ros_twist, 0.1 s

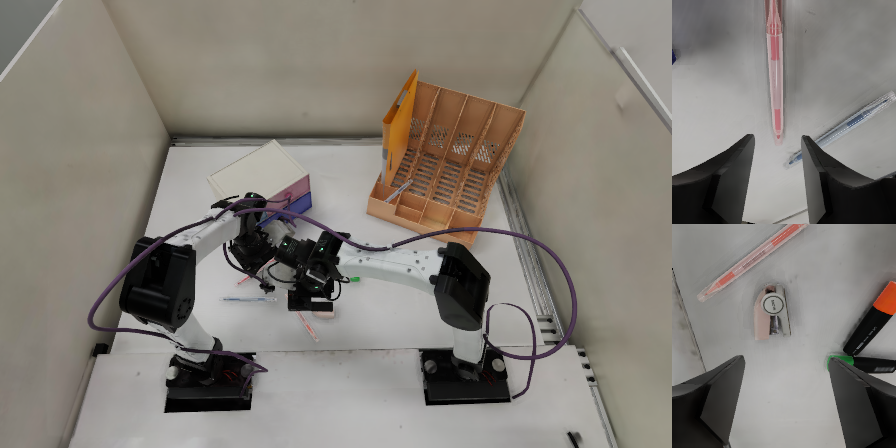R 162 42 106, 6 23 -97, 100 2 6, 68. L 260 234 53, 6 -9 -99, -80 -60 1, 41. Camera -171 22 969, 52 -2 -85, -2 -100 1

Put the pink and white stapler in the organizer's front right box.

right_twist: {linear: {x: -0.013, y: -0.024, z: -0.042}, angular: {x: -0.07, y: 0.02, z: -0.02}}
right_gripper: {position: 0.069}
left_twist: {linear: {x: 0.000, y: 0.000, z: 0.000}, angular: {x: 0.00, y: 0.00, z: 0.00}}
left_gripper: {position: 0.042}
